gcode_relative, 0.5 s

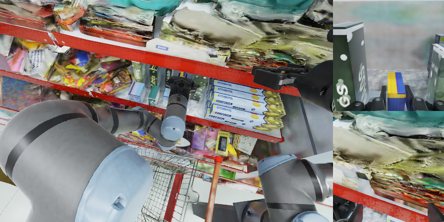R 372 -307 412, 84 0 -54, 2 -100 2, 88. L 598 -164 156, 94 -29 -19, -30 -95 0, 29. Camera 130 -12 655, 50 -10 -86, -11 -99 5

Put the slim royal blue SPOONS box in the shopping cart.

T2 G91 G1 X-4.1 Y0.3 Z6.1 A0.0 B0.0 C0.0 S0.0
